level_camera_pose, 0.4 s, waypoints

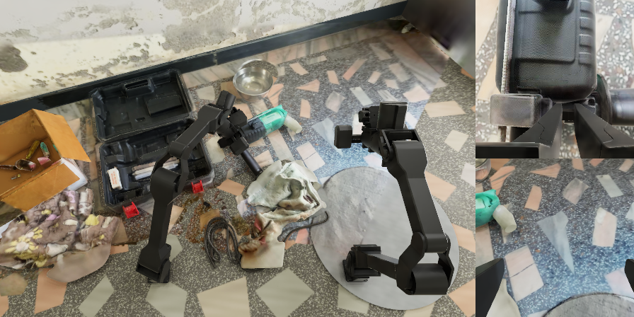R 348 680 502, 2 66 75, 100 -3 0, 86. L -30 885 631, 33 90 29, 52 9 -85, 7. Camera 965, -2 86 52, 100 2 0
R587670375502566575600497500086 L493721408533590529552509415007

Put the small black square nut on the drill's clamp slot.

L493723408532590530552510415000
